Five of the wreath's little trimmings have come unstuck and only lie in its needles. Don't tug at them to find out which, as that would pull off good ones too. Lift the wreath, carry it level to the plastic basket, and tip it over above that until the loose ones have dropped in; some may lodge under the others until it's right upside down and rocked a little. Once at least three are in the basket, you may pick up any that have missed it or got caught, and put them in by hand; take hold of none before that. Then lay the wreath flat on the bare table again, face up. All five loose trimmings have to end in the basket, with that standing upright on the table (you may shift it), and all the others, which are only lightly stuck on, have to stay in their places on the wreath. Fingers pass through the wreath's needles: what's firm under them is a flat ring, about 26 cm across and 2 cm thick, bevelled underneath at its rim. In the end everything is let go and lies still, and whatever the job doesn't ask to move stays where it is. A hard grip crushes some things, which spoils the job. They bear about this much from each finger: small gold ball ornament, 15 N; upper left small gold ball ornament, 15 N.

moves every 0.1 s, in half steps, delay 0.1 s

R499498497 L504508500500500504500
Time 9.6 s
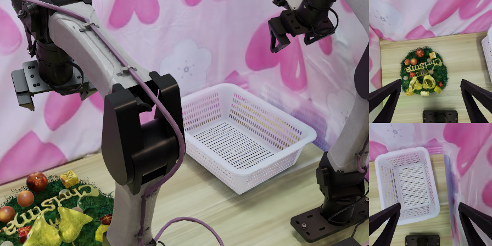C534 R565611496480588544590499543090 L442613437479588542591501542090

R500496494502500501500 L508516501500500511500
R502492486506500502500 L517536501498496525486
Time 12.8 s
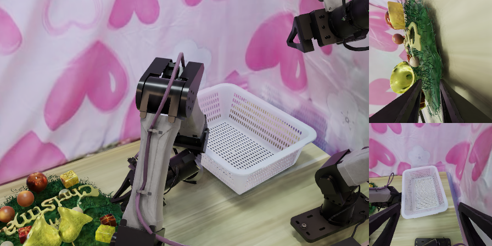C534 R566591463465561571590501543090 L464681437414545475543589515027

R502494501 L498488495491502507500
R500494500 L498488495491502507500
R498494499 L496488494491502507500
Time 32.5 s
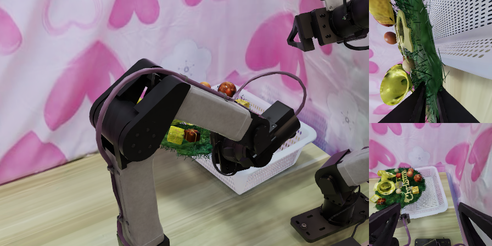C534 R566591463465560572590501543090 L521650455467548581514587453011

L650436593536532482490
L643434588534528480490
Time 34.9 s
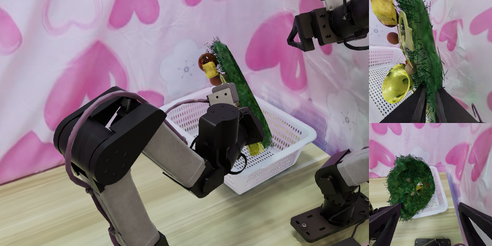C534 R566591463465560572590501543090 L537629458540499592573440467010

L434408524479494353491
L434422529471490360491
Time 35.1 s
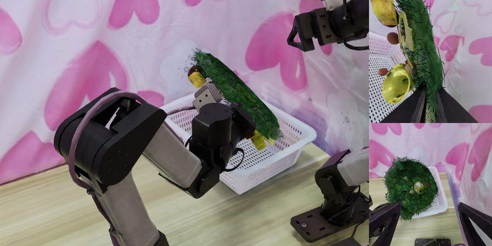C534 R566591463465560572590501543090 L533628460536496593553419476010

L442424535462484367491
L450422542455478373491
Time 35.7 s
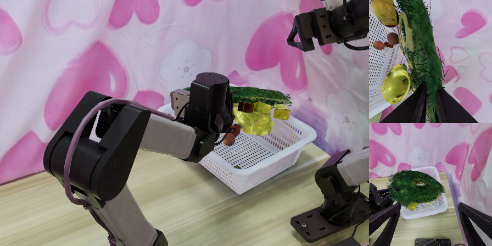C534 R566591463465560572590501543090 L524625470524517596489402520009

L488398545483502469491
L491398548488502478491
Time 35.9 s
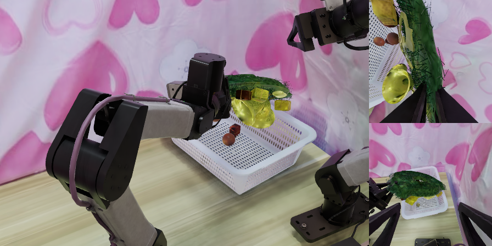C534 R566591463465560572590501543090 L522621474525525594483406529009

L493394547500498480491
L491388542512494481491
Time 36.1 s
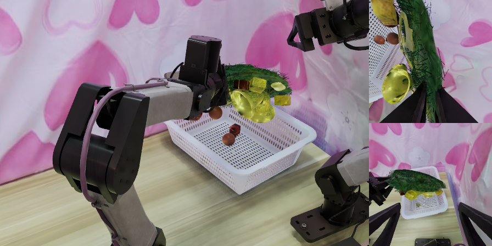C534 R566591463465560572590501543090 L521618477527532591482409537009

L491396527519492480491
L492402518523492481491
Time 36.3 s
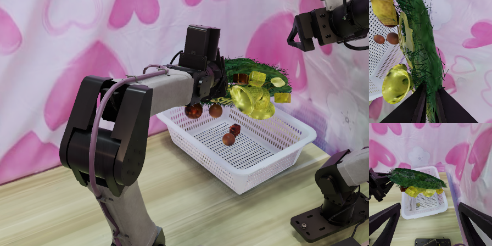C534 R566591463465560572590501543090 L521617480527535590482410540009

L493406512526490480491
L494404515527490481491
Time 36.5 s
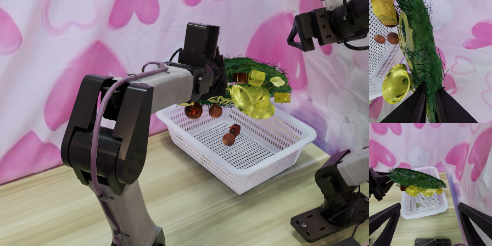C534 R566591463465560572590501543090 L521617480528536589482411542009

L494400515529490482491
L494398515529490482491
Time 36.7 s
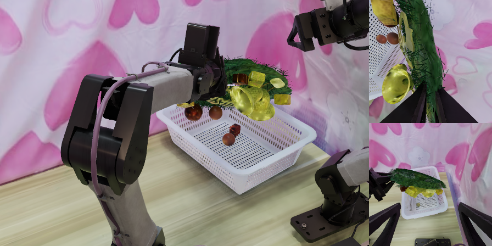C534 R566591463465560572590501543090 L521617480528537589482411543009

L494398515530490480491
L493398517530490480491
L493396517530490480491
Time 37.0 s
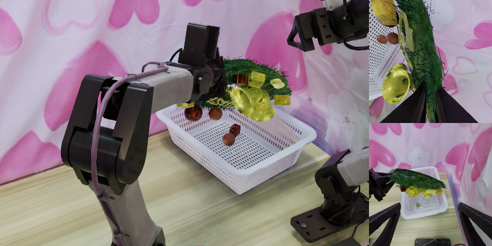C534 R566591463465560572590501543090 L521618480528537589482411543009

L493396517530490480491
L493396517530490480491
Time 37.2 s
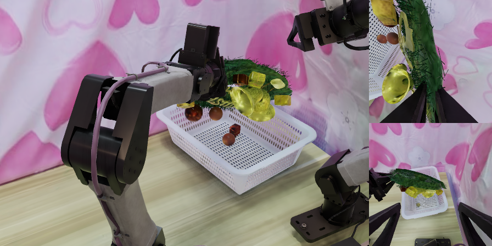C534 R566591463465560572590501543090 L521618480528537588482411543009

L493396517530488480491
L491396516530488480491
L491396516532488481491
L493396517531488483491
L491396516531488483491
L493396517530490480491
L493396517530490480491
L493396517530490480491
L491396516531488483491
L491396516531488483491
L491396516531488483491
L493396517530490480491
L493396517530490480491
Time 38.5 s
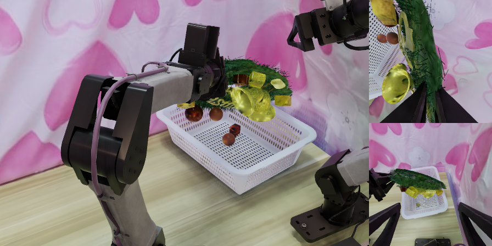C534 R566591463465560572590501543090 L521617480528537588482412543009

L494402515529490482491
L492414514528490484491
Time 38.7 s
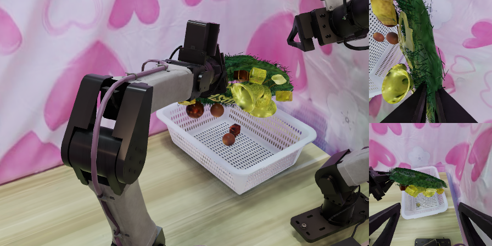C534 R566591463465560572590501543090 L522615480529536589481411542009

L493416512526490485492
L493416512526490485492
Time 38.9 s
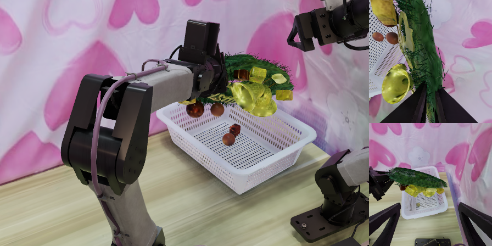C534 R566591463465560572590501543090 L522615480529536589480411542009

L496400509540498493492
L500384504553506498492
L501372492572518515492
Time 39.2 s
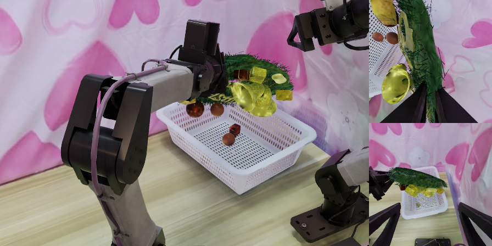C534 R566591463465560572590501543090 L522615480529534589482410540009

L502368475588526528492
L499378461596530546492
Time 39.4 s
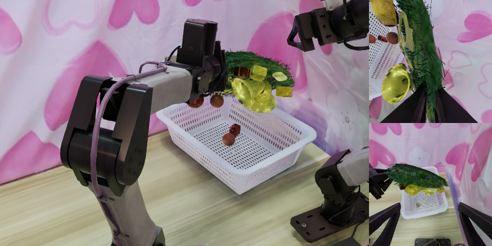C534 R566591463465560572590501543090 L522612480532528591489406533009

L500382452602530557492
L500388454602526568492
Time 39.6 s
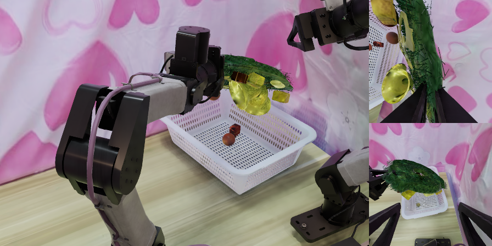C534 R566591463465560572590501543090 L522611478538519590503402520009

L499396456599522574492
L495406459594516580492
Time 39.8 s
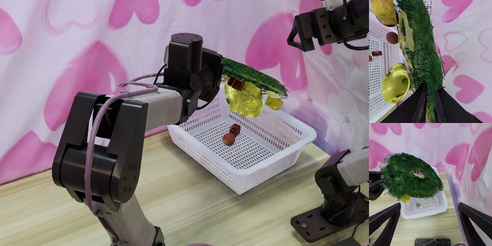C534 R566591463465560572590501543090 L522610475544513589522403503009

L493414460590512585492
L488426460584504589492
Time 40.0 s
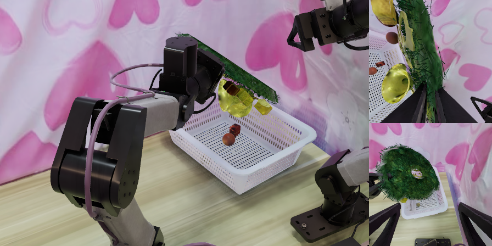C534 R566591463465560572590501543090 L522610473548509587541410487009

L484434461578500593492
L475446461571492599492
